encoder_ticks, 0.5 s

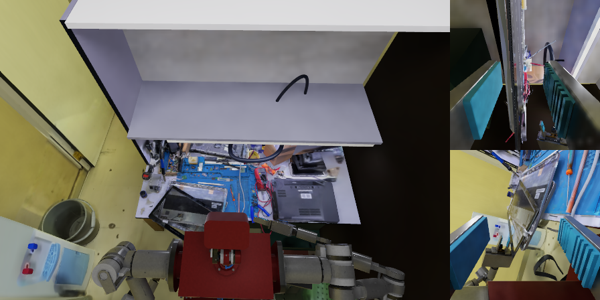R joints 103 -32 18 118 15 7 -97, 239 -144 130, 35 89 -28, 25 -37 -89, 59. L joints -35 -114 58 -93 -122 83 53, 142 260 33, 93 -38 0, 0 -2 100, 33. Camera -91 -9 1328, 51 3 -86, 3 -100 -1
3221,1680,2248,3390,2218,2129,947,59,1651,748,2704,989,659,2992,2657,33

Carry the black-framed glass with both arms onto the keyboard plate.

3259,1685,2215,3392,2222,2134,966,58,1678,775,2773,1004,601,2948,2709,34
